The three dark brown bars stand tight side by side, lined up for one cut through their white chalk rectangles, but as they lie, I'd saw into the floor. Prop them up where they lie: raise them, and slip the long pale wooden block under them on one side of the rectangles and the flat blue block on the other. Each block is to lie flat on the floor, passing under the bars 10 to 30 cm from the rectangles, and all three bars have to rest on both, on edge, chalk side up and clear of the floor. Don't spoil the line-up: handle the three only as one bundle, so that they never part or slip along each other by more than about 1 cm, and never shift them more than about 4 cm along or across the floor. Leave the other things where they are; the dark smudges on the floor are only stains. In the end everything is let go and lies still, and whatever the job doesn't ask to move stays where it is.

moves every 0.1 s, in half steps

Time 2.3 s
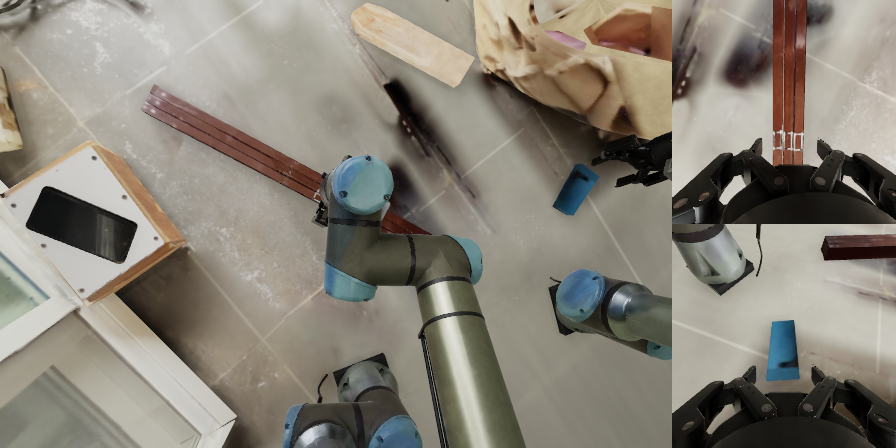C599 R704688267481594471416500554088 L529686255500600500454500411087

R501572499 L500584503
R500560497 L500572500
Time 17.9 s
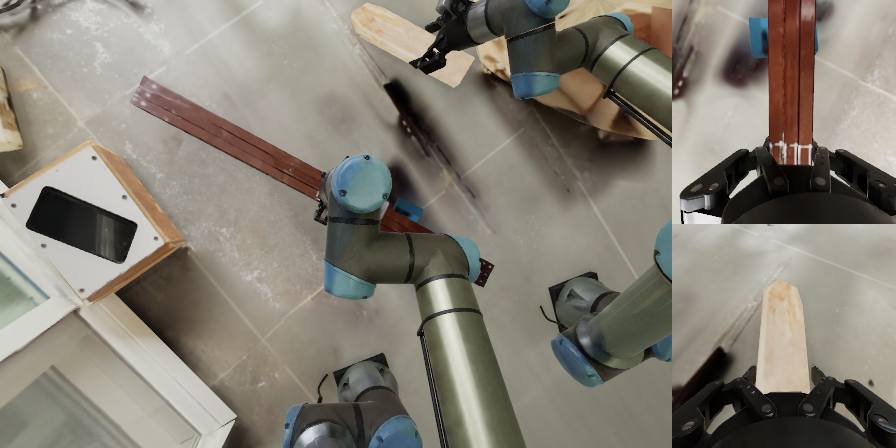C599 R586701343469594513540501592087 L529686255500600500453500412060

R500500500500500500460
R500500500500500500460
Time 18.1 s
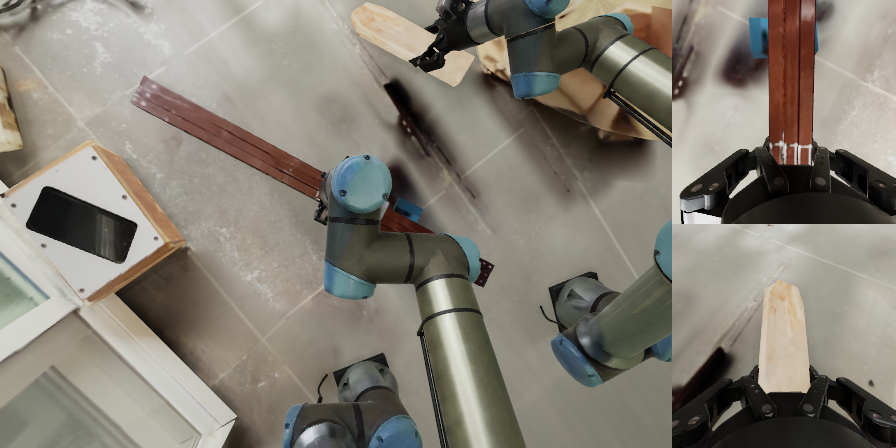C599 R586700343468594513540501592075 L529686255500600500453500412060

R500500500500500500460
R500500500500500500460
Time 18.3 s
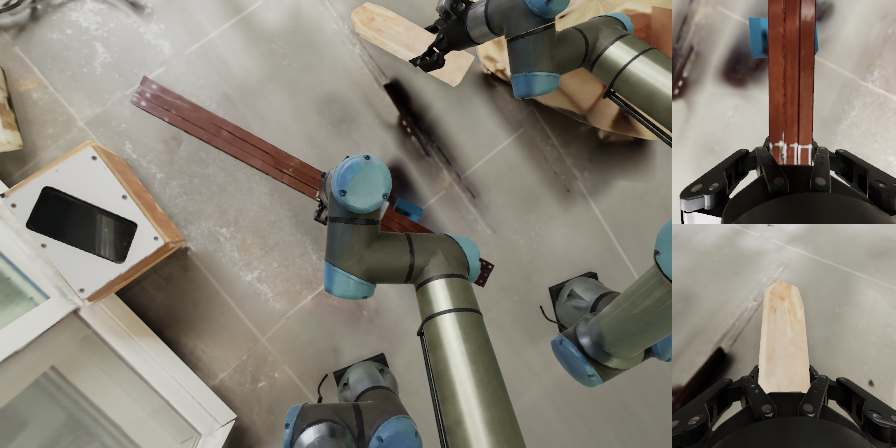C599 R586700343468594513540501592075 L529686255500600500453500412060

R500500500500500500460
R487472493500492500490
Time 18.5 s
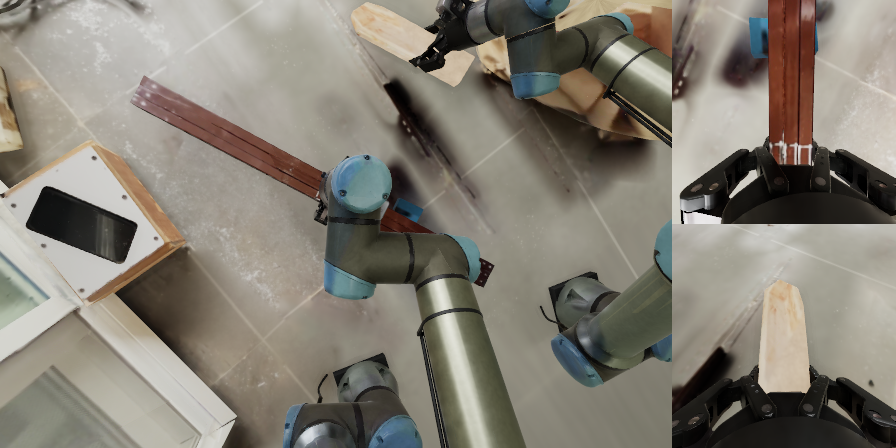C599 R586700343468594512539501592075 L529686255500600500453500412060

R475444488500484500490
R424444470503458500490
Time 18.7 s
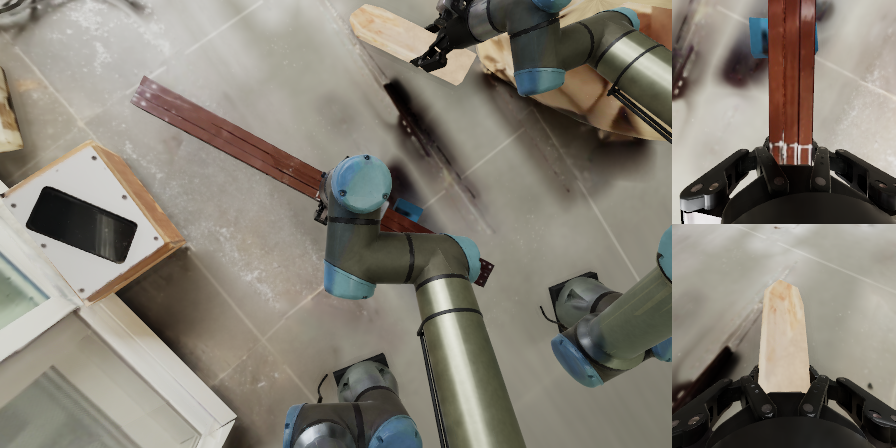C599 R584696341468594510534501594075 L529686255500600500453500412060

R381462456504436502490
R353488441501418501490
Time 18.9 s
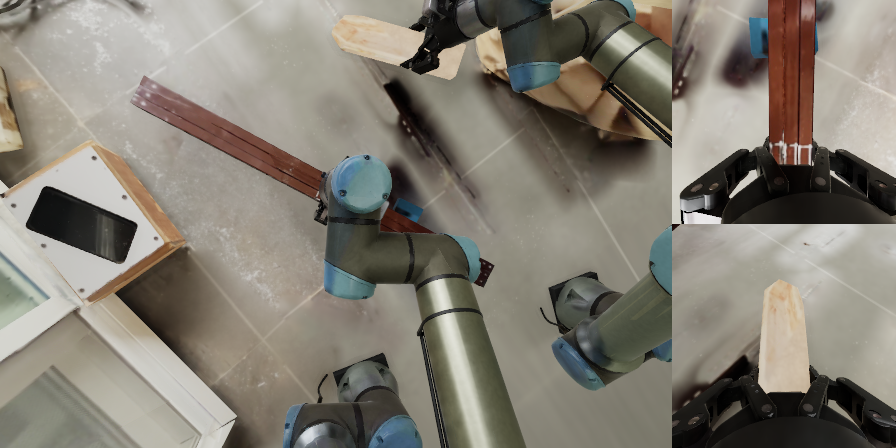C599 R576694338467594506519500598075 L529686255500600500453500412060

R354494440500416500490
R353494438500416500490
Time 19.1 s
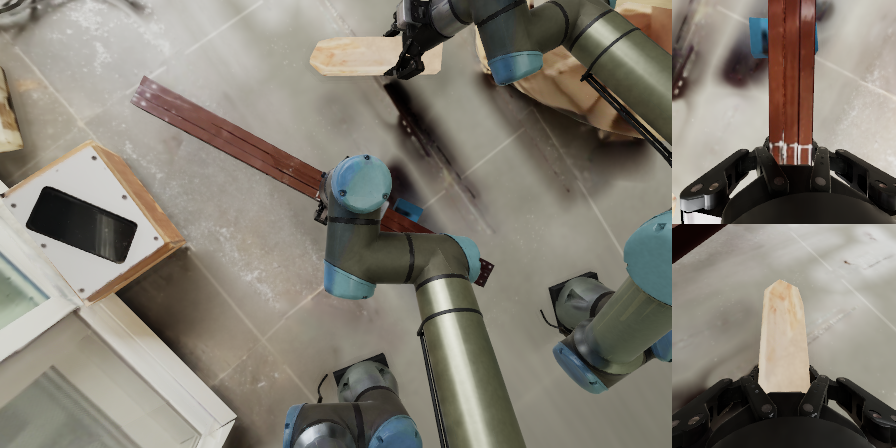C599 R560694332467594495486501599075 L529686255500600500453500412060

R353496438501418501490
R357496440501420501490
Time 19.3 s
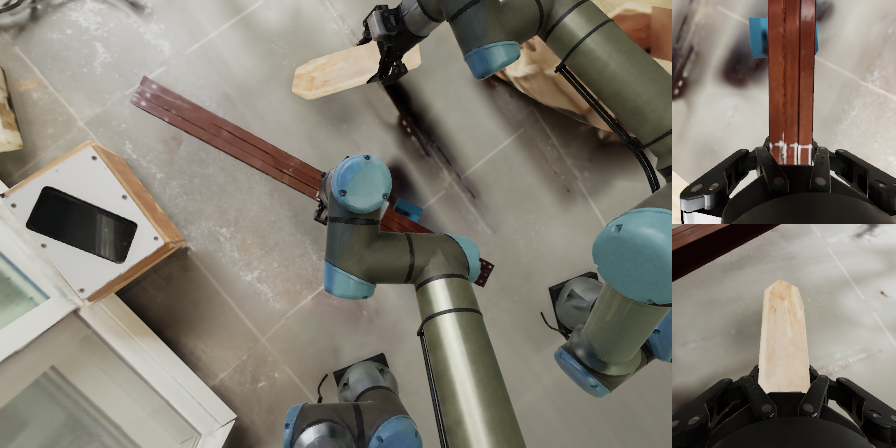C599 R547694327469594486462501592074 L529686255500600500453500412060

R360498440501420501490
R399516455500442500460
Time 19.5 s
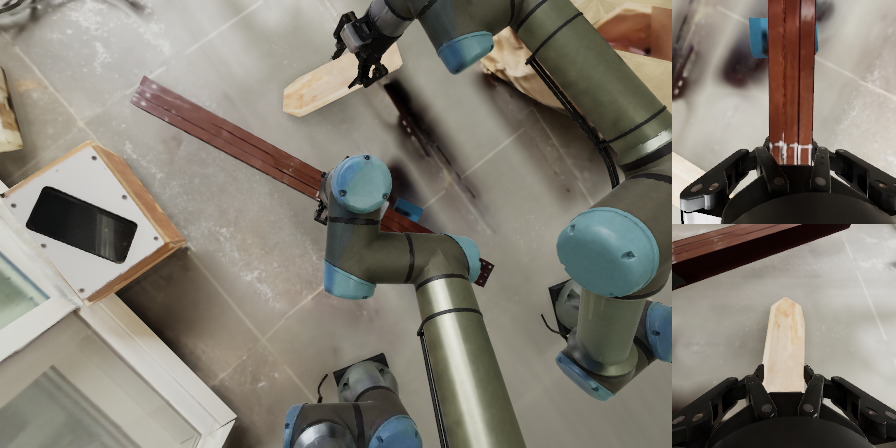C599 R536693322473594480441500581062 L529686255500600500453500412060

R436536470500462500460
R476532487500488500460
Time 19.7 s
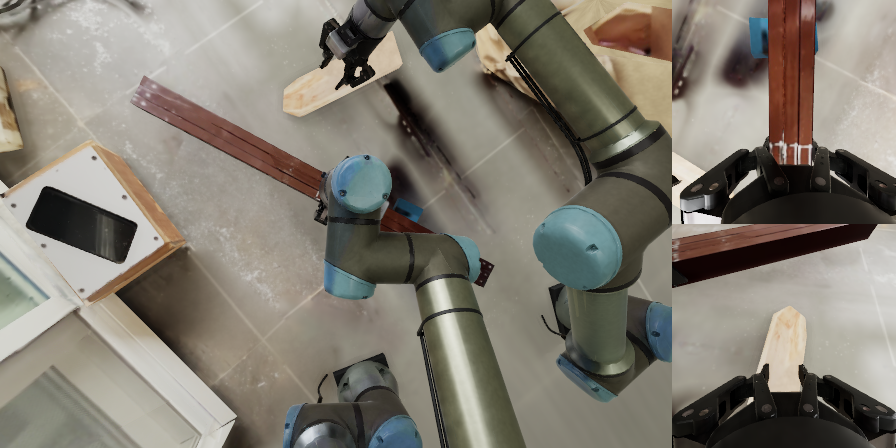C599 R532695321474594478435499576050 L529686255500600500453500412060

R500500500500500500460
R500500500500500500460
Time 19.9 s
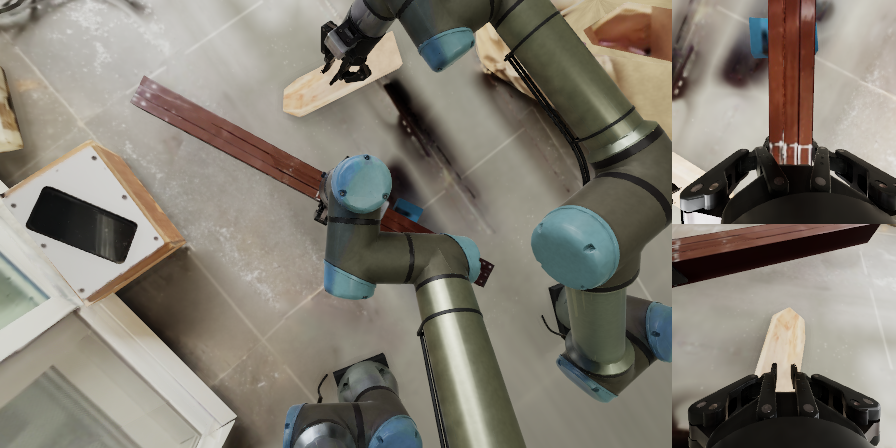C599 R531694321473594478434499575017 L529686255500600500453500412060

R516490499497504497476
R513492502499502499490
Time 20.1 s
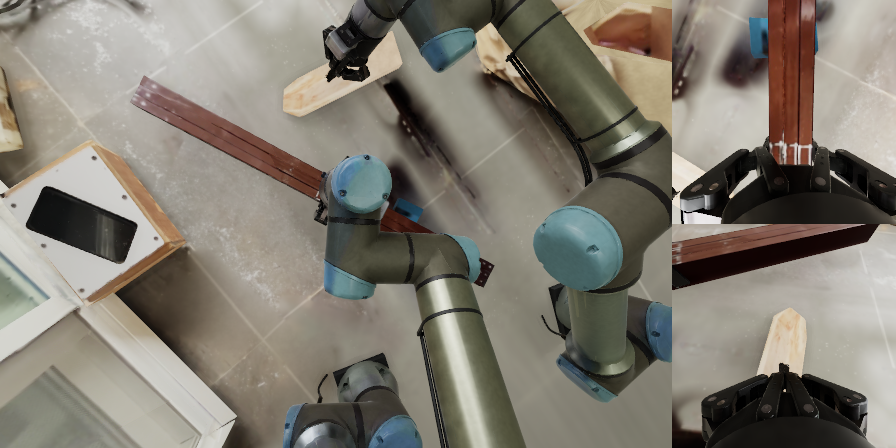C599 R531694321474594478435500576001 L529686255500600500453500412060

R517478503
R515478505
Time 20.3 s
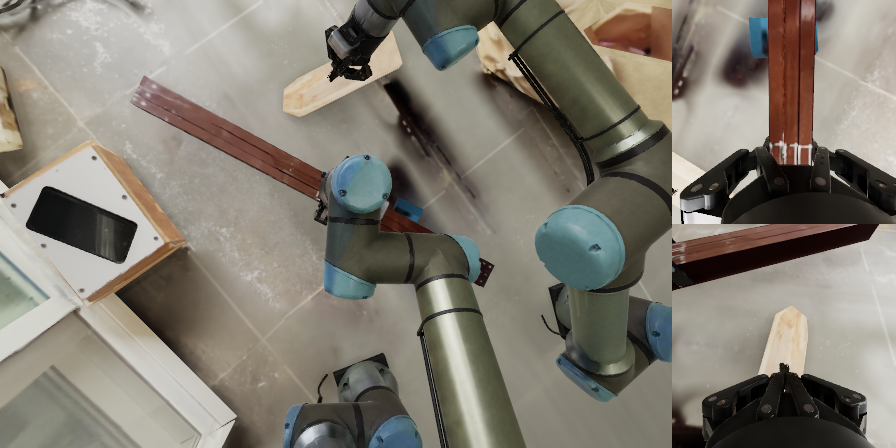C599 R533694321474594477435500576000 L529686255500600500453500412060

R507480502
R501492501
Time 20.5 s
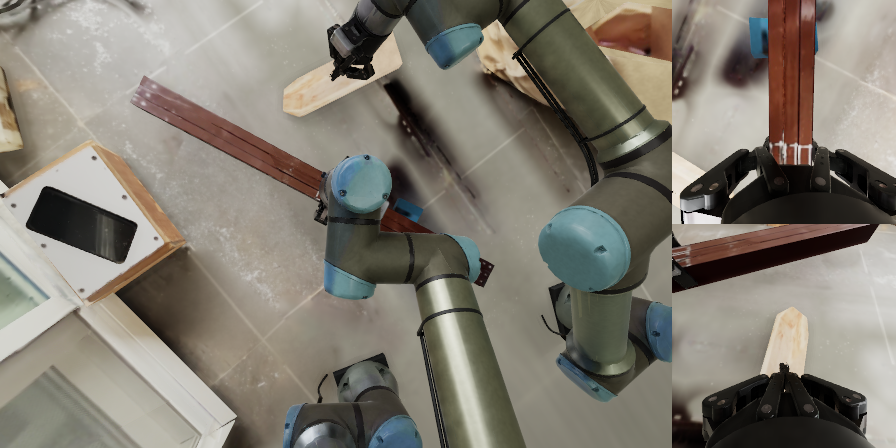C599 R533692321474594477435500576000 L529686255500600500453500412060

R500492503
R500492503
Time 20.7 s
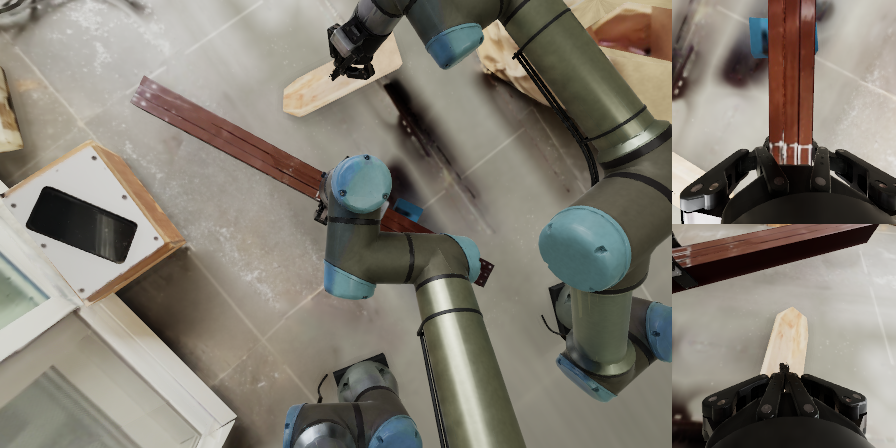C599 R533692321474594477435500576000 L529686255500600500453500412060

R500494503
R499494501
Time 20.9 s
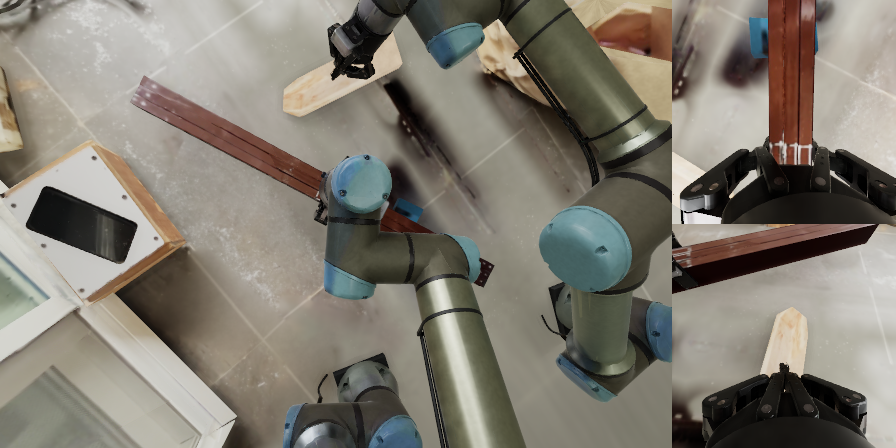C599 R534692321474594477435500576000 L529686255500600500453500412060

R499496501
hold
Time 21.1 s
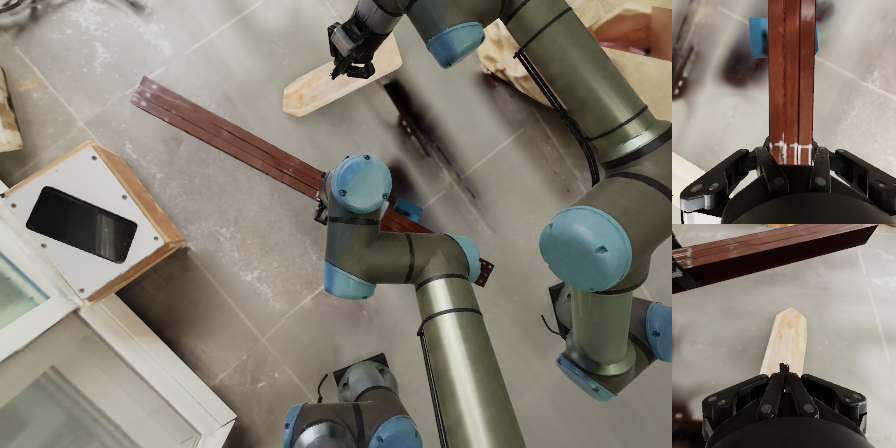C599 R533691321474594478435500576000 L529686255500600500453500412060

hold
hold
hold
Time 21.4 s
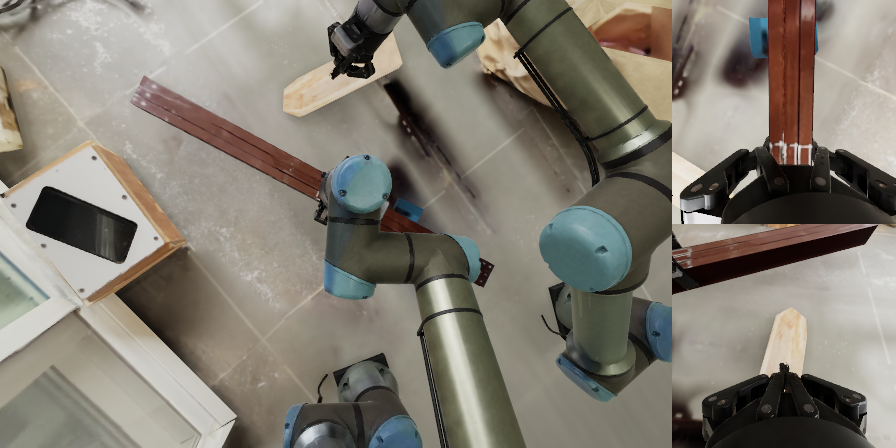C599 R533691321474594478435500576000 L529686255500600500453500412060

R503490500500502500540
R507478502500504500540
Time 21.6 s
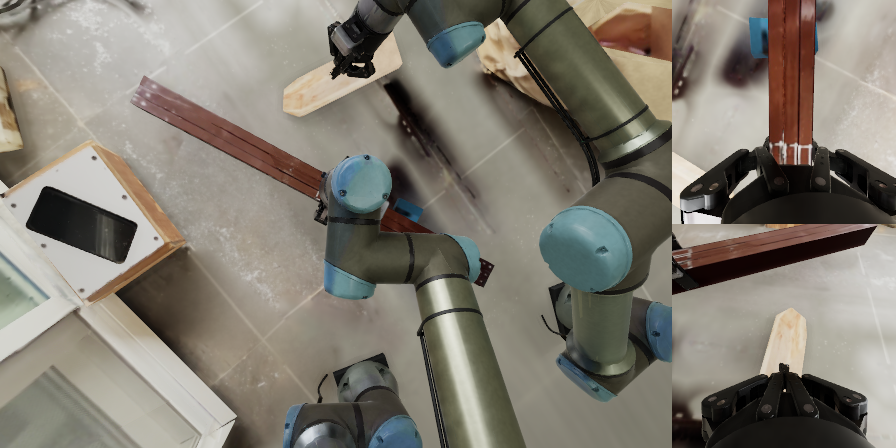C599 R534690321474594478435500576008 L529686255500600500453500412060

R521478508500512500540
R532490514499518499540
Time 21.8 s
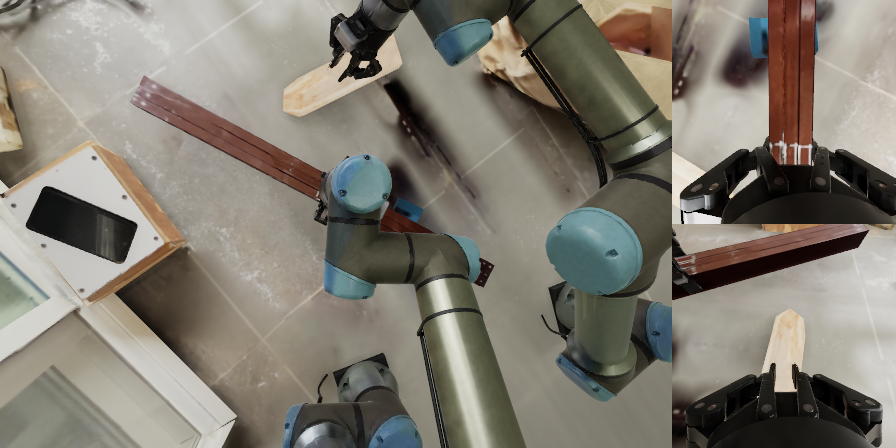C599 R535688322473594479438500578035 L529686255500600500453500412060

R541498517499524499540
R539498518500524500540
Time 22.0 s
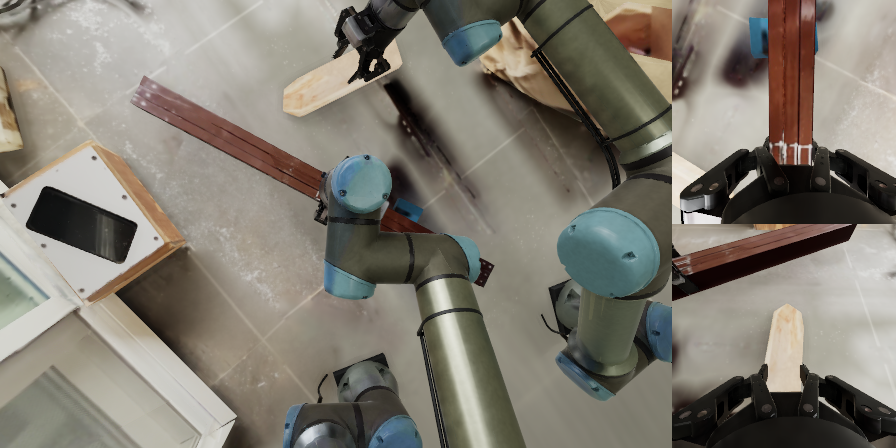C599 R538688323472594480442500582055 L529686255500600500453500412060

R536500515500522500533
R534500515500520500519
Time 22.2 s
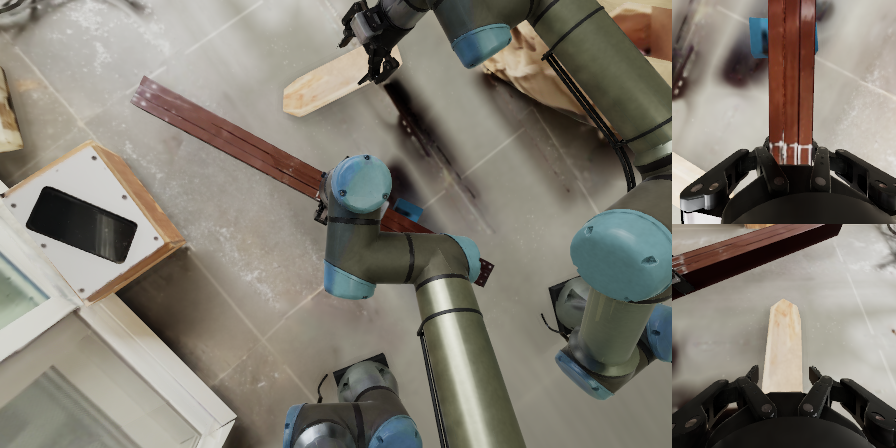C599 R541688325471594482448500586081 L529686255500600500453500412060

R521500508499512499506
R511500503
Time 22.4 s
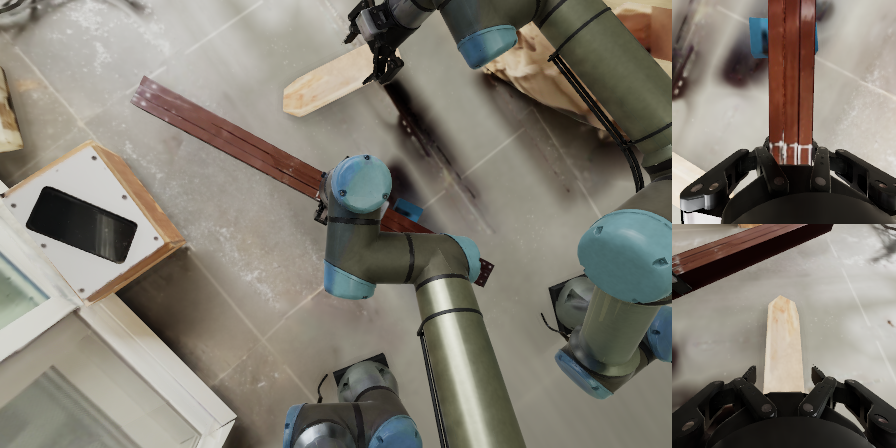C599 R544687326470594484453500588087 L529686255500600500453500412060

hold
hold
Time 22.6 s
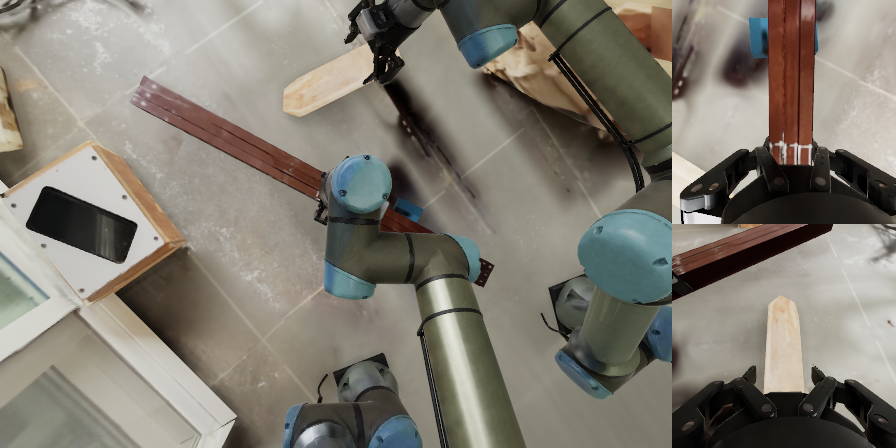C599 R544687326470594484453501588087 L529686255500600500453500412060

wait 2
R493524498
R487544495
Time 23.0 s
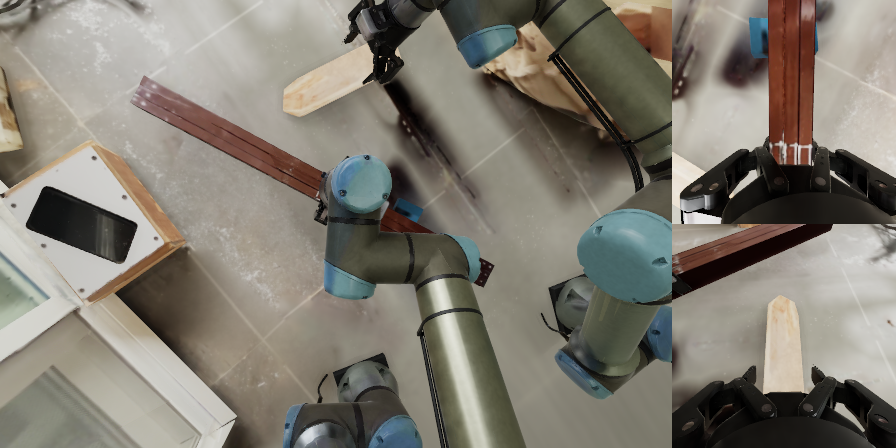C599 R544689326470594484453500588087 L529686255500600500453500412060

R486564494
R489568491500498500500
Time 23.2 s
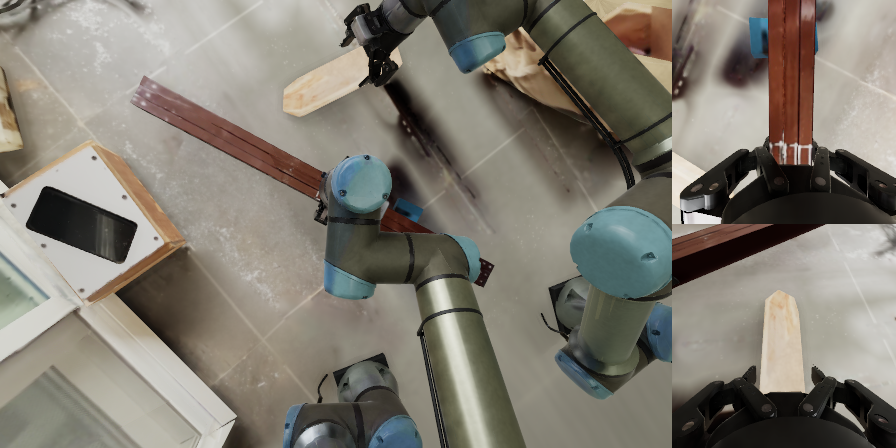C599 R543694326470594484453500588087 L529686255500600500453500412060

R494558494
R496546493
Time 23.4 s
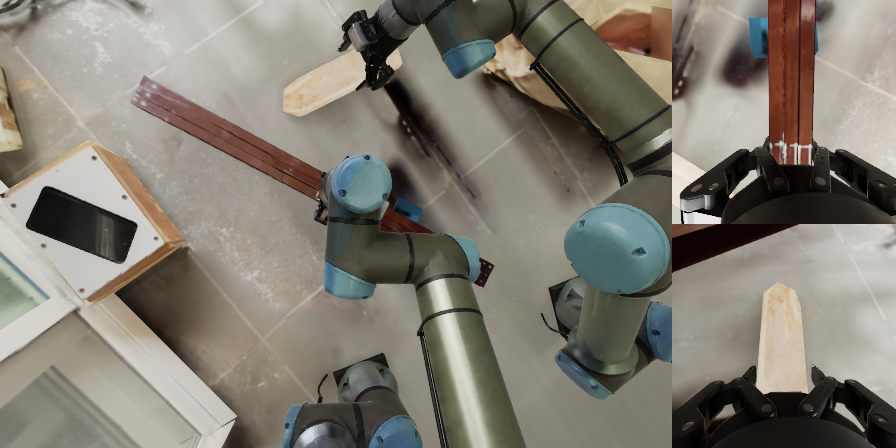C599 R543698326470594484453500588087 L529686255500600500453500412060

R496524493
R496514493
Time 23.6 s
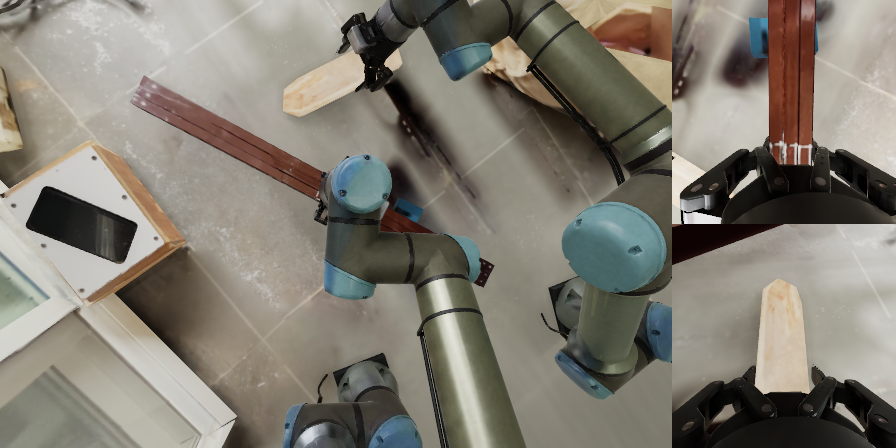C599 R543701326470594484453500588087 L529686255500600500453500412060

R497506494
R497506494
R497506494
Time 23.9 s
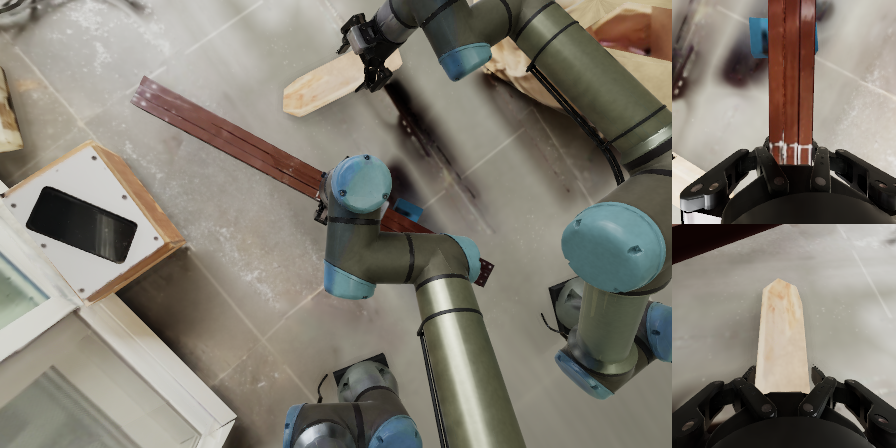C599 R542701326470594484453500588087 L529686255500600500453500412060

R497504494
R499502496
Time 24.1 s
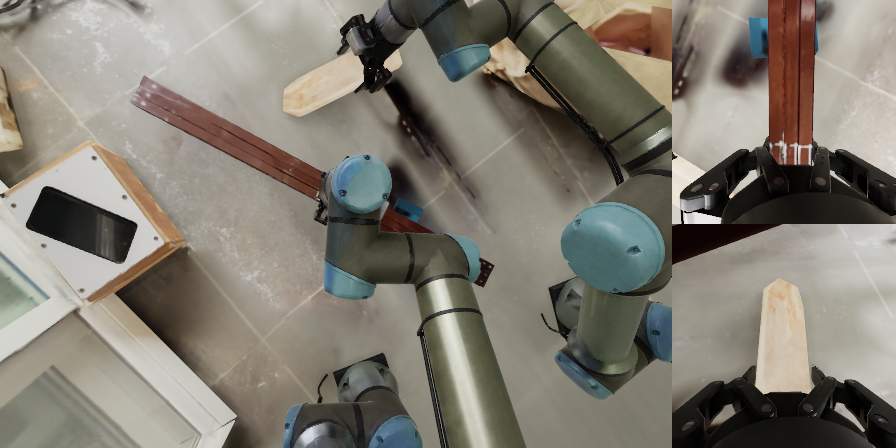C599 R542701325470594484453500588087 L529686255500600500453500412060

hold
hold
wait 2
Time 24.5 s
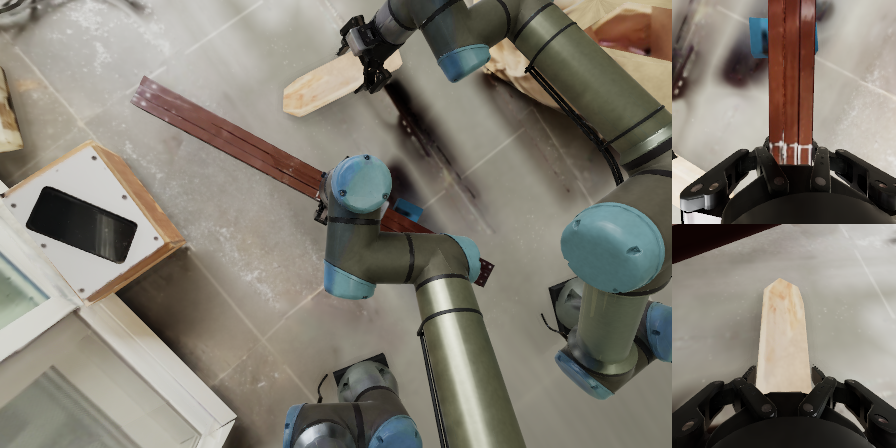C599 R542701325470594484453500588087 L529686255500600500453500412060

R500500500500500500460
R500500500500500500460
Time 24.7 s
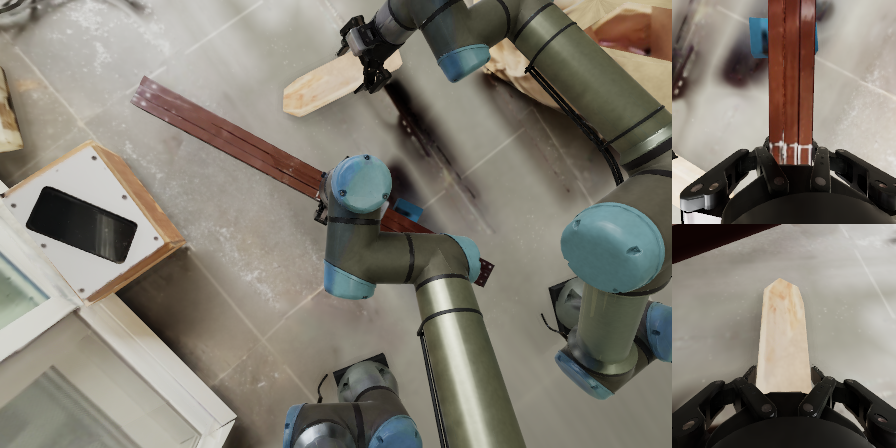C599 R542701325470594484453500588081 L529686255500600500453500412060

R500498500500500500460
R500498500500500500460
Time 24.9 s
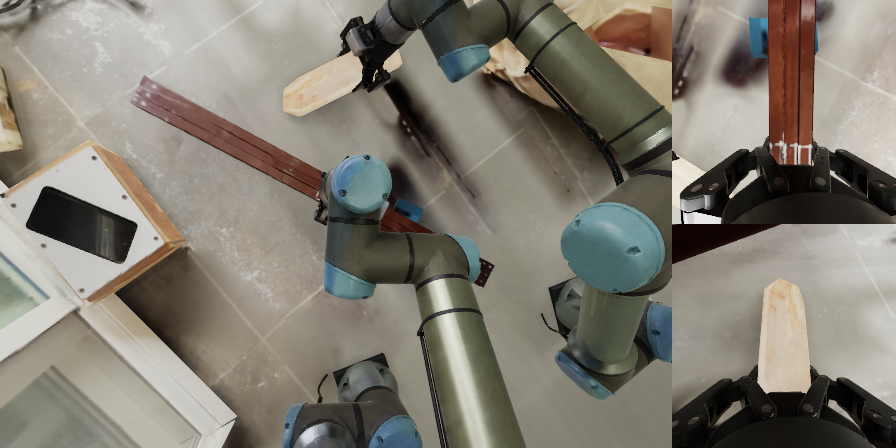C599 R542701325470594484453500588075 L529686255500600500453500412060

R500498500500500500460
R500498500500500500460
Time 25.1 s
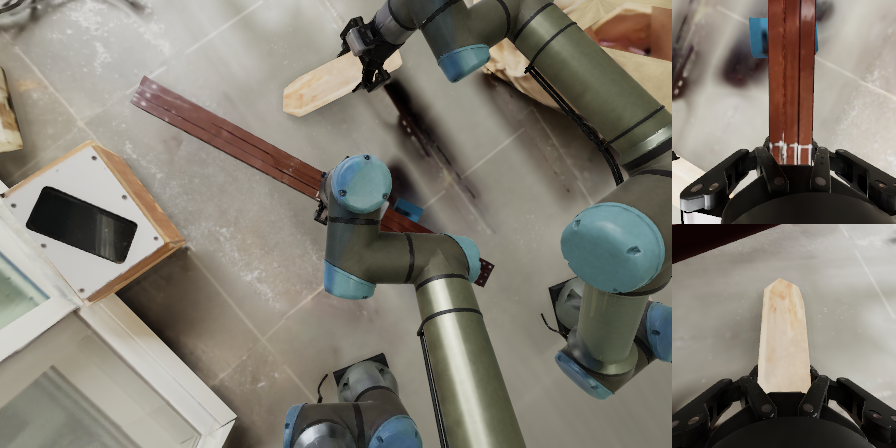C599 R542701325470594484453500588076 L529686255500600500453500412060

R483494485500498500490
R468490469500496500490
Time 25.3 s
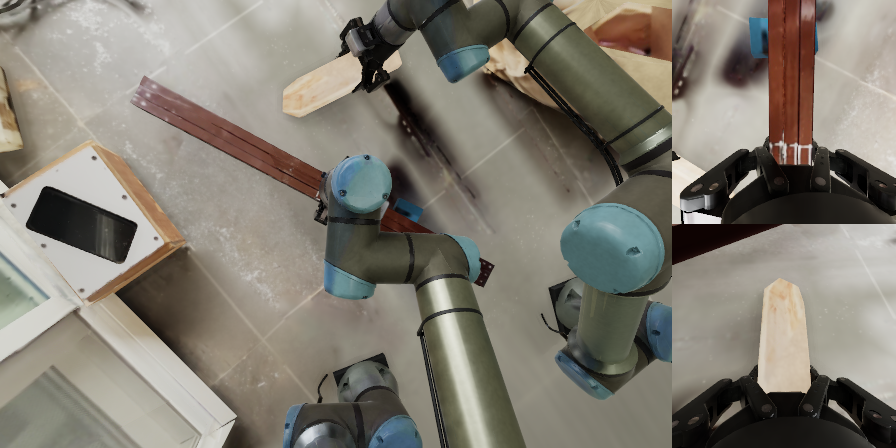C599 R541701324471594483452501588076 L529686255500600500453500412060

R445490448501490501490
R435494440501488501490
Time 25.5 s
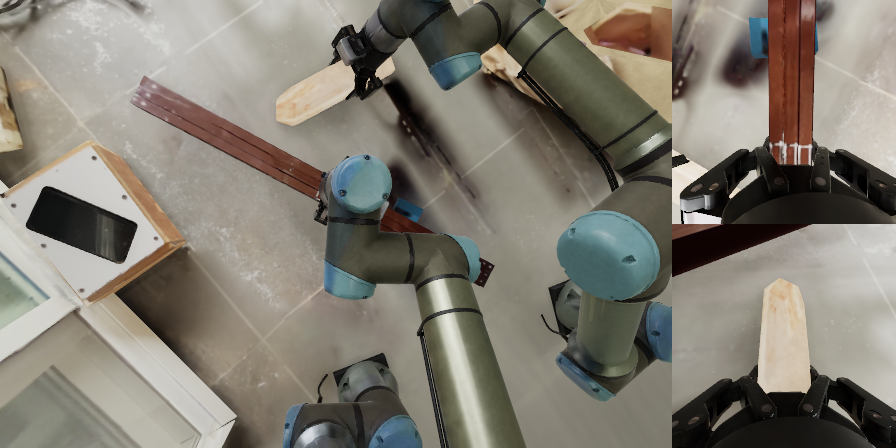C599 R536701319471594483449500586076 L529686255500600500453500412060

R427494434501486501490
R428498433500486500490
